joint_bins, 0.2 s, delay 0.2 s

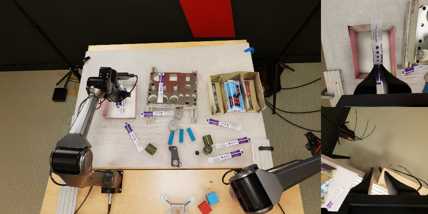R joints -68 59 -48 65 0 -1, 90 -506 163, 13 -29 -95, -92 -40 0, 28. L joints -3 90 -66 59 -1 -3, 356 267 118, 22 1 -98, -2 -100 -1, 8. Camera -38 -1 955, 38 8 -92, 0 -100 -8

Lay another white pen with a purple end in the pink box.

128 128 128 128 128 128 74 130 138 142 104 129 130 0
